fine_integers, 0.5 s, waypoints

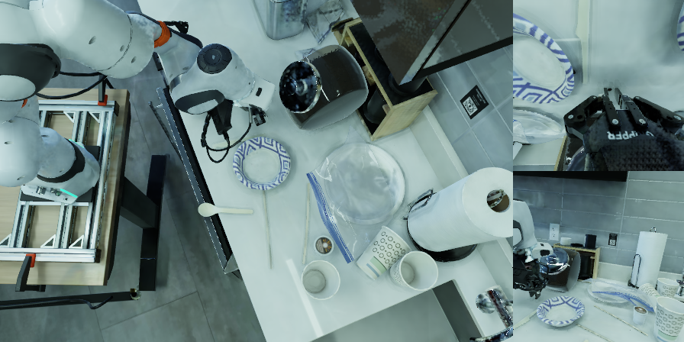R 533 168 27, 29 11 -95, -34 94 0, 22. Camera 533 -333 1071, -1 30 -95, 100 2 0
53251,16836,2743,-4944,27902,822,2180

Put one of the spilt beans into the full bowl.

54383,17361,1434,-4987,27876,769,2207
